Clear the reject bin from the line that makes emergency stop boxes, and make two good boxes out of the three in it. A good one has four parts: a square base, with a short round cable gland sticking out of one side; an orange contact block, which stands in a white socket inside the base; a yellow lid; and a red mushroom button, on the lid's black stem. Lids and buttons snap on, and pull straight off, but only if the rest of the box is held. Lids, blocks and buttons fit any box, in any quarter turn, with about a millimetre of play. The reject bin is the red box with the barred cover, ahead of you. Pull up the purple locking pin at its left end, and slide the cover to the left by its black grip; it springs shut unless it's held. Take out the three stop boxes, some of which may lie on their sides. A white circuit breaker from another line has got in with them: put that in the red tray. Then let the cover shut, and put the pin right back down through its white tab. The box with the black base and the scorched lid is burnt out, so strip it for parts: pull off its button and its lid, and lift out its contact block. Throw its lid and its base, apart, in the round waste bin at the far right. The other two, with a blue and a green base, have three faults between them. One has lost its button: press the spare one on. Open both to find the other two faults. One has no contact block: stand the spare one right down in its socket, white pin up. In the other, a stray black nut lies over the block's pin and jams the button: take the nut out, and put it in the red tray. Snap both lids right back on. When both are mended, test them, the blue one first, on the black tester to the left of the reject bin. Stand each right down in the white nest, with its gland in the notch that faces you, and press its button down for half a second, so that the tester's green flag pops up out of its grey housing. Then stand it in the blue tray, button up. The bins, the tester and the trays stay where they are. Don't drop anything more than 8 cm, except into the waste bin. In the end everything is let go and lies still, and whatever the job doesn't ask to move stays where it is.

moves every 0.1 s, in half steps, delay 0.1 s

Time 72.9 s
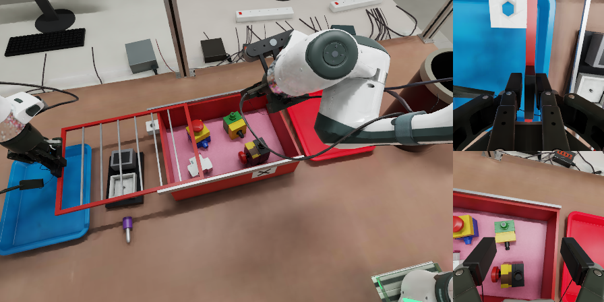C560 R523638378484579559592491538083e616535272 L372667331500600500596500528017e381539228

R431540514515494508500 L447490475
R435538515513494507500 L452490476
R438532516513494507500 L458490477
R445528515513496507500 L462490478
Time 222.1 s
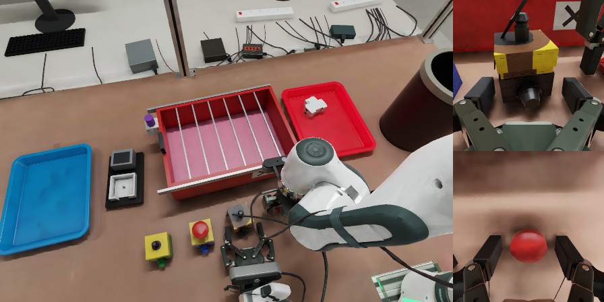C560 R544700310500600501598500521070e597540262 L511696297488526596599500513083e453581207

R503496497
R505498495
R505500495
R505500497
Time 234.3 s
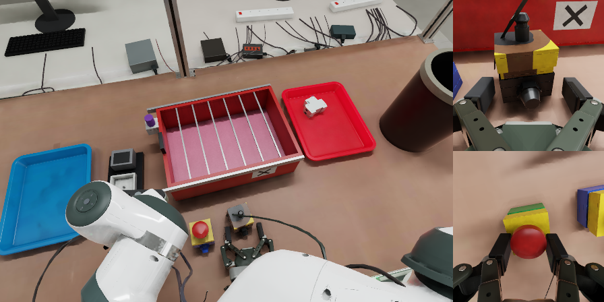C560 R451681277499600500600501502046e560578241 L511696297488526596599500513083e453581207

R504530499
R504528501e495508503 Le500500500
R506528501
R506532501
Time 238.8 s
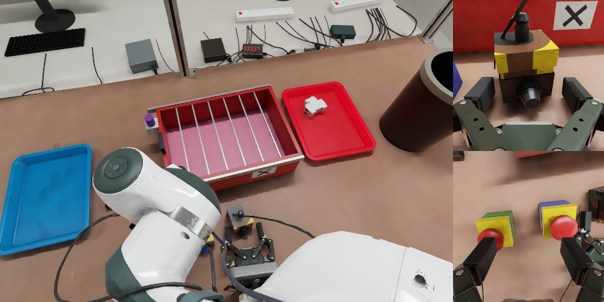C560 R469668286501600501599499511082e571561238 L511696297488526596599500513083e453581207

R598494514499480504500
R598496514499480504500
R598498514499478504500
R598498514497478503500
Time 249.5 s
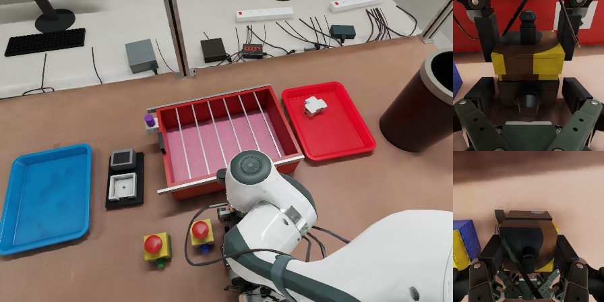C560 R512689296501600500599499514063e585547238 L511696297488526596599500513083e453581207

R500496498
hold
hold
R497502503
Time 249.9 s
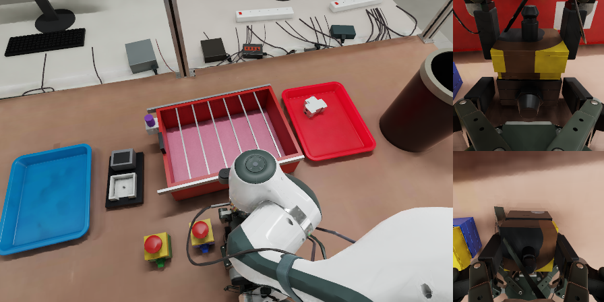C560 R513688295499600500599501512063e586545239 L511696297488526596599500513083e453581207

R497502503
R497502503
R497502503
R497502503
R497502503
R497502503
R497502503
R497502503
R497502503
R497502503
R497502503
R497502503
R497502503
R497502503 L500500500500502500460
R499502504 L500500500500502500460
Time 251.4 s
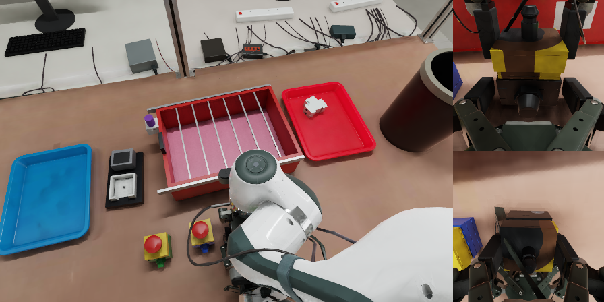C560 R513688295499600500599501512063e586545239 L511696297488526596599500513083e453581207

R499504504 L500500500500502500460
R501504502 L502500500500500500460
R501504502 L502500500500500500460
R501504502 L502500500500500500460
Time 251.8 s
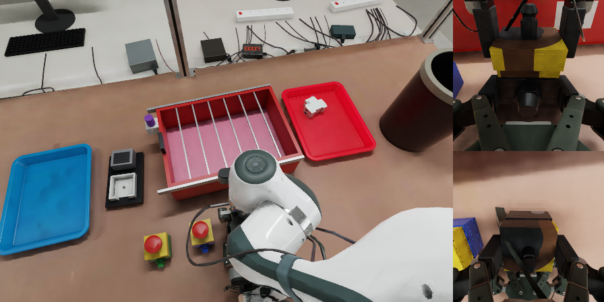C560 R512687295499600500599501513063e586545239 L511696297487526596599500513064e453581207

R501504502 L502500500500500500460
R503504503
R504504501
R504504501
R504502501
R504502501
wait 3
R504496501
R502492500
R502482500
R502472500
R502462500
R502454500
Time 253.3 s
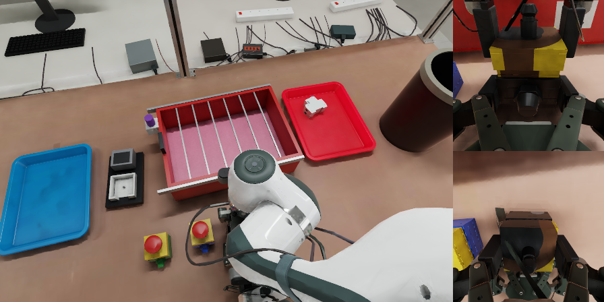C560 R512687296500600500599500512063e586546238 L511696297488526596599500513064e453581207

R502448500
R500442498 L500506498
R500442498 L499512496
R499442496 L497516495
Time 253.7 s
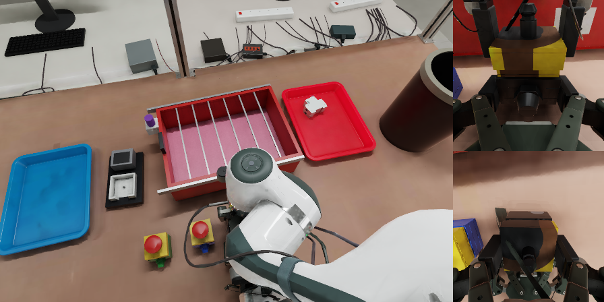C560 R513685296502600502599498512063e587545237 L511694297487525596599499513064e453581207

R499434496497498505490 L498518493
R499428496497498505490 L498518493
R500424492495500505490 L499512496
R504428484493500504490
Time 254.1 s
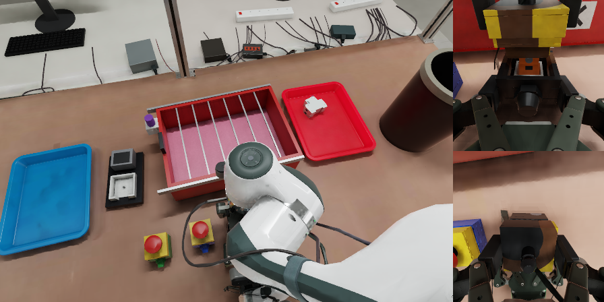C560 R512680298501600503599498512063e590543238 L511697296488526596599500513064e453581207

R507434481493498502490 L501494504
R508446477493498502490 L501494504
R509454473493498502490 L501494504
R509458473493498502490 L501494504
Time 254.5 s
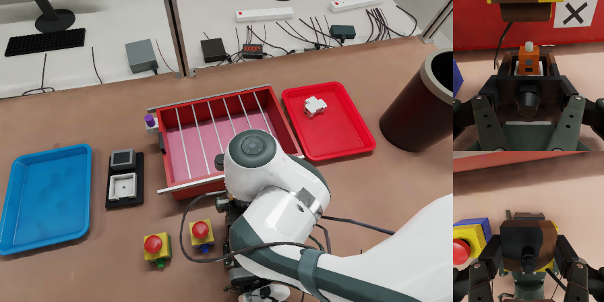C560 R511673299500600503599499512063e594541239 L511697296488526596599500513064e453582207

R511462474493498502490 L501494504
R511462474493498502490e543476517 L501494504
R511468474491498502490e539478516 L501494504
R513474474492498500490 L501494504
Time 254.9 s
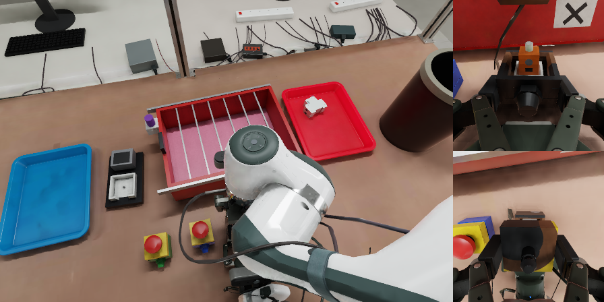C560 R511669299500600504599500512063e596539240 L511697296488526596599500513064e453582207

R511482474492498500490 L499498504
R510484476492498500490 L499504504
R510484478493498502490 L498506501
R508484477493498502490 L498508500
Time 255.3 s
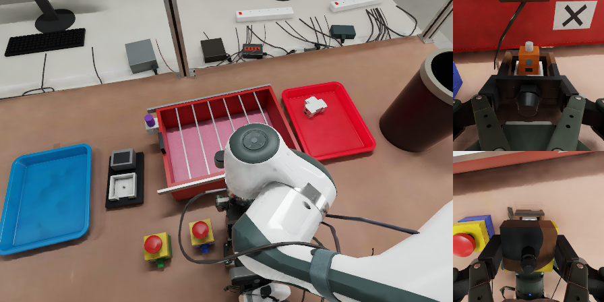C560 R511669298501600503599499512063e597539239 L511696297488526596599500513064e453581207

R507486479493498502490 L500508500
R507490479493498502490 L500508500
R508494485 L500508500
R508500492 L500508500
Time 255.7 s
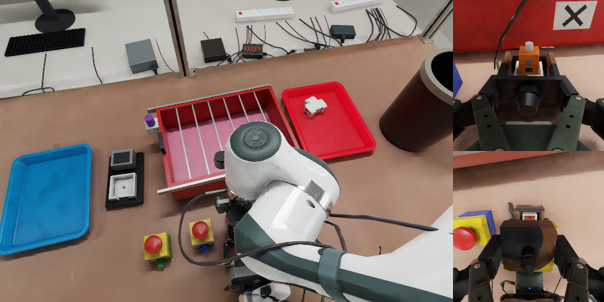C560 R512667296500600501599500513063e599538240 L511696297488526596599500513064e453581207

R505502495 L500508500
L498508500
R497502503 L498506501
R495502505 L498506501
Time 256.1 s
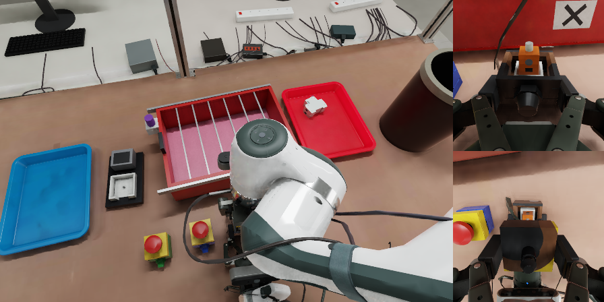C560 R513666295500600499599500513063e601536242 L511697296488526596599500513064e453581207

R494502507 L500504502
R494502509
R496502509
R496502507
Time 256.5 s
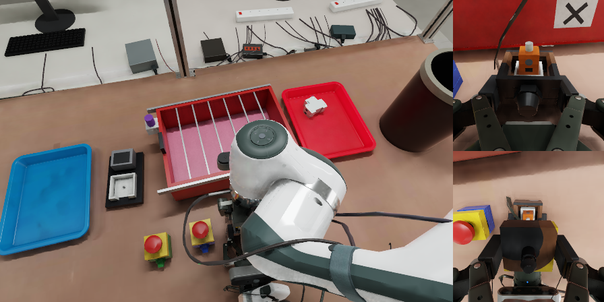C560 R513666295499600499599501513063e601536242 L511697297488526596599500513064e453582207

R499504506
R499504506
R501504506
R501504506
R501504506
R501504506
R501504504
R499502504
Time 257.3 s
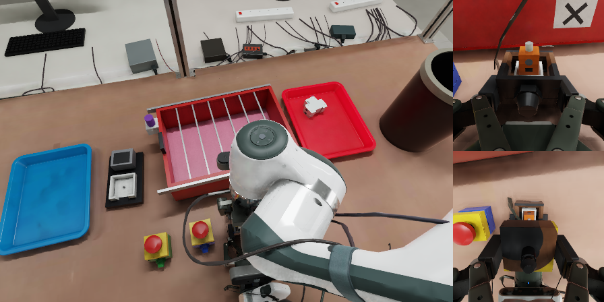C560 R513666295499600500599501513063e601537242 L511697297488526596599500513064e453582207

hold
hold
hold
R496498499
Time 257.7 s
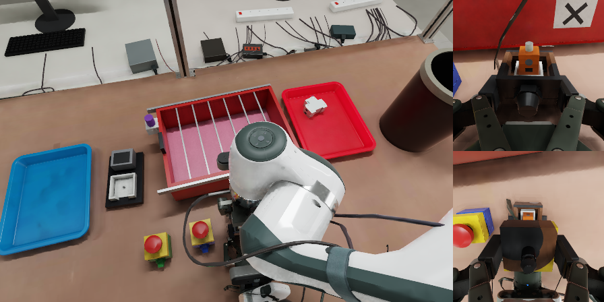C560 R513667296500600501599500513063e600537242 L511697297488526596599500513064e453582207

R496498499
R503478503 L499502498500500500520
R509458506 L499502498500500500520
R532444514 L499502498500500500520
R553436511 L499502498500500500514
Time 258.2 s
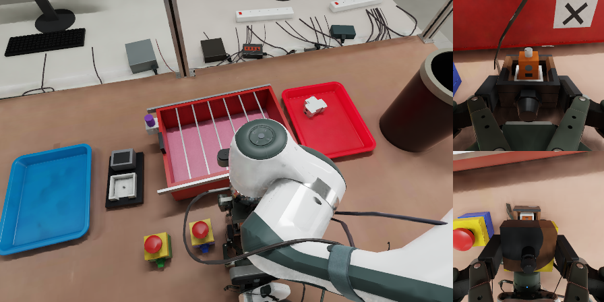C560 R513665299500600504599499512063e602536243 L511697297488526596599500513075e453582207

R555446495487500503490
R568460482478498505490 L500490484
R580472476474498506490 L503478470
R566482467474498506490e657504674 L502476467
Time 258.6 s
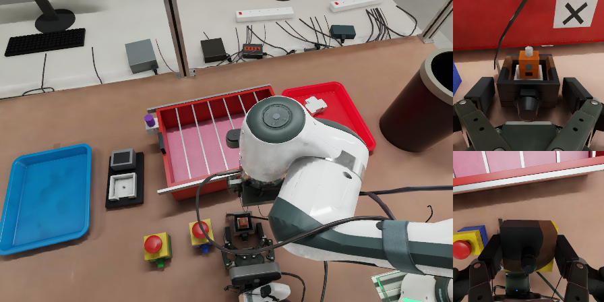C560 R521656308503599511599496511063e613533253 L511697296488526596599500513083e453582207

R563478470475496510490e652516644 L504454450
R563470478479496509490 L504438435
R556472481484496506490 L499438436
R559468488488496505490 L493430428
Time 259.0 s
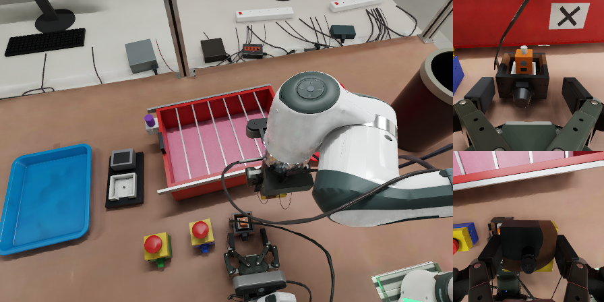C560 R530653310502600505599498511063e631533270 L514694291488527596599498514083e453580205

R564468493491496504490 L488426425
R558472492493496504490 L483434434501502506500
R563470495492496506490 L484428432499502506500
R568466498492496506490 L482424432497502505500
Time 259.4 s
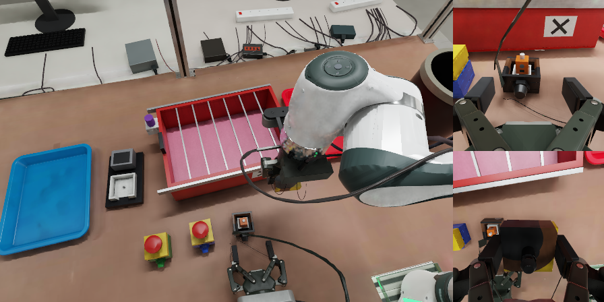C560 R539650314502600503599497510063e641534275 L516687281488526596599497513083e451574200

R560468492492494506490 L481434444497502505500
R565464495494494507490 L471424460485502502500
R570462501494492507490 L461416476473500502500
R557468493494492507490 L460428488475500502500
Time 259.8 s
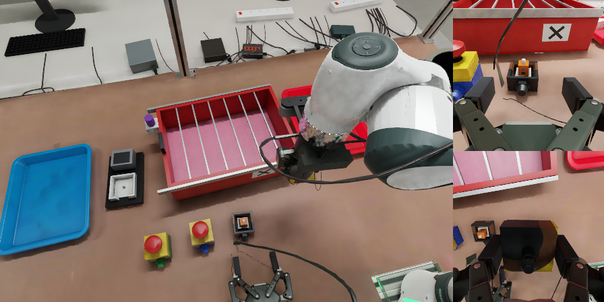C560 R548646318503600503600497509063e651536277 L517679273488530595599498514083e447567198

R560466498494492509490e606542514 L445424497467502500500
R566466500496490507490 L428426499463502499500
R558470498496490507490 L429442497467502500500
R564466501496490507490 L415444495464502497500
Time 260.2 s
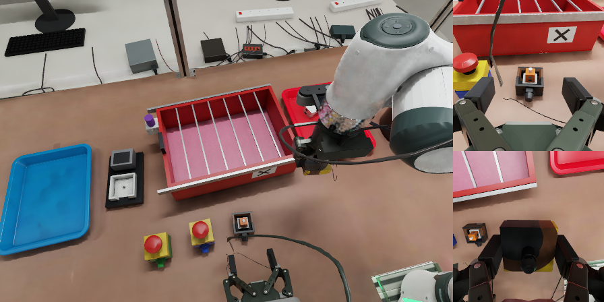C560 R557643322503600502600497508063e661539277 L513669274487543589599498516083e437555200

R569464505496490507490 L405450493462504497500
R558468500498490508490 L416464490467504498500
R563466503498490508490 L407466492466504498500
R568466507498488508490 L401470490462504497500
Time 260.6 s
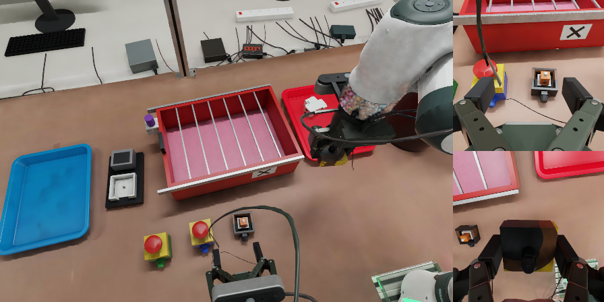C560 R566639326503600501600497508063e669542276 L503662276487558580599498517083e424544202

R556470499498488508490 L419478486469504499500
R561468505498490508490 L412480491468504496500
R568466508500490508490 L405484491464504495500
R555470503501490506490 L420490489470504497500
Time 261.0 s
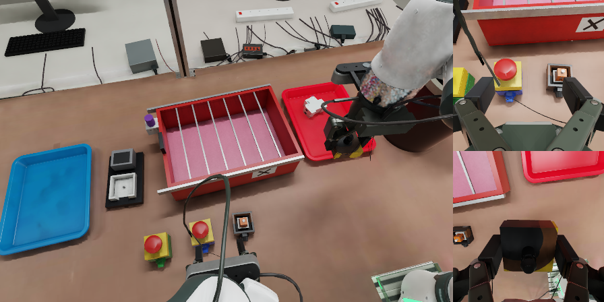C560 R575637330502600500600498508063e676545274 L493660276488572569598499518083e412537202

R560466507501490506490 L413488493468504496500
R567464512501488506490 L407490492465502493500
R554468507501488506490 L425494488472504495500
R561462513502490507490 L418496492470504495500
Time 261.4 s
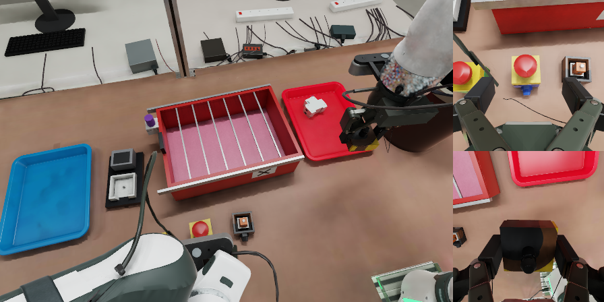C560 R584634334502600499600498508063e682548271 L483660277490583555598500519083e402533201

R566458518502490507490 L410500488467504494500
R552462513503490505490e555544485 L427500486473504493500
R560462517502490507490 L419504493471504493500
R565460520501490506490 L414508489465502491500
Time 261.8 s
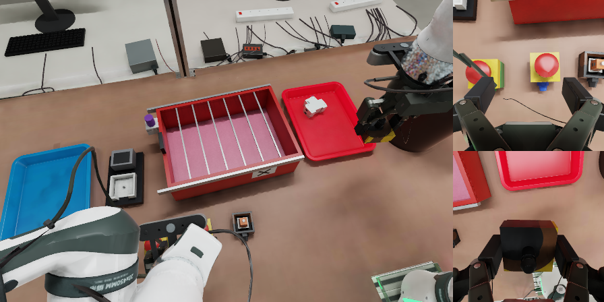C560 R593631338502600500600498508063e687551268 L473660278491591541598500520083e395531200

R552466513501490506490 L431508487473504493500
R559466519501492506490 L424514492471504491500
R565466522501492506490 L420522489467504490500
R554472515501490504490 L433518486473504491500
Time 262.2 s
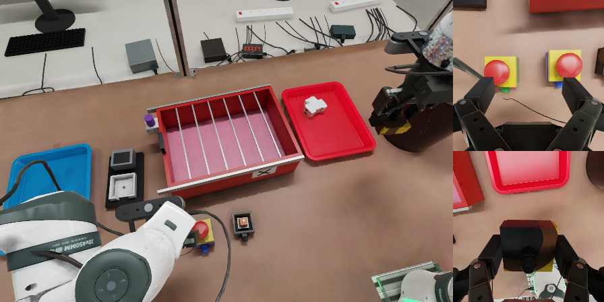C560 R601628342502600500600498508063e690554266 L463663279494597525598501520083e391530200

R559470519501490504490 L434532490471502491500
R565470522501490506490 L437544489467502490500
R553474517501490506490 L450542486473504491500
R563472522501490506490 L459550492478504497500
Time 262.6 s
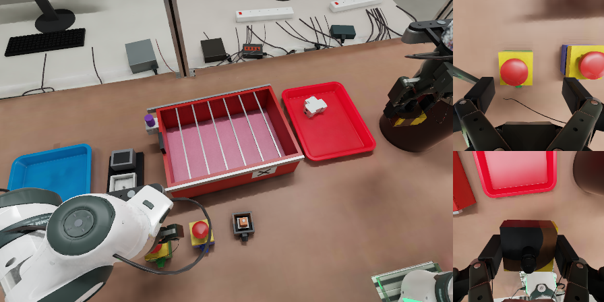C560 R610625347502600500600498509063e692555264 L454668279499600509598499521083e390530202

R570470523502490507490 L471556491484502498500
R554474515502492507490 L484546490490504500500
R559474519501492506490 L491532494494504501500
R567472521501490506490 L496516499
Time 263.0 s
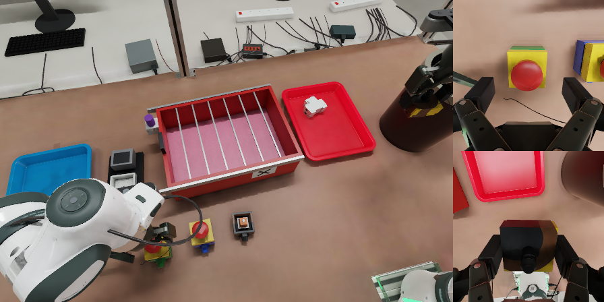C560 R619622352502600500600498508063e694557262 L450674277500600501598500521083e392531205

R552478515501490504490 L498504501
R559476521501490504490
R567474523501490504490
R552478515501490504490
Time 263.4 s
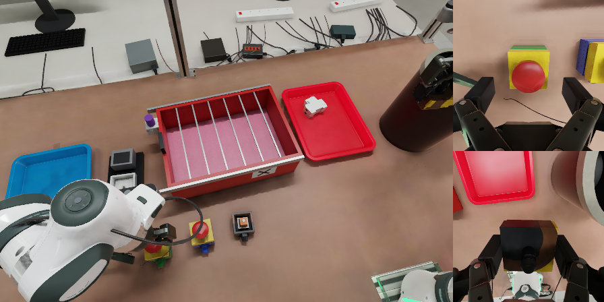C560 R628620356502600500600498509063e696558261 L450675277500600500598500521083e393532205

R559478519501492506490
R567478523501492506490
R554482515501490506490
R561480519501490506490
